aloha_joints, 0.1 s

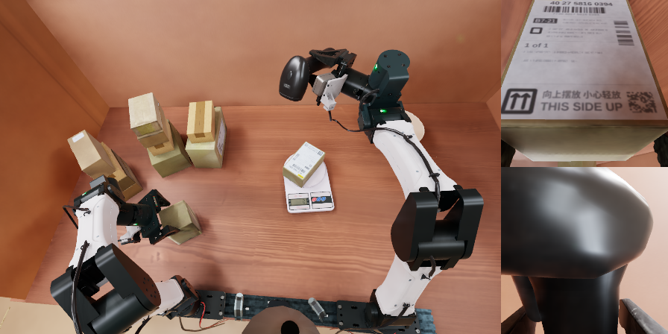R joints 6 112 97 22 -51 -69, 532 -66 393, 54 84 7, 19 -20 96, 55. L joints 38 82 56 -68 29 -80, 218 325 120, 26 -41 -88, 86 50 2, 91. Camera -3 3 822, 49 12 -86, 7 -99 -9
[0.669, 1.431, 0.975, -1.180, 0.498, -1.398, 1.00, 0.107, 1.957, 1.688, 0.381, -0.898, -1.197, 0.60]

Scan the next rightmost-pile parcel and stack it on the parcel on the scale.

[0.666, 1.479, 0.878, -1.058, 0.497, -1.399, 1.00, 0.107, 1.957, 1.688, 0.381, -0.898, -1.197, 0.17]
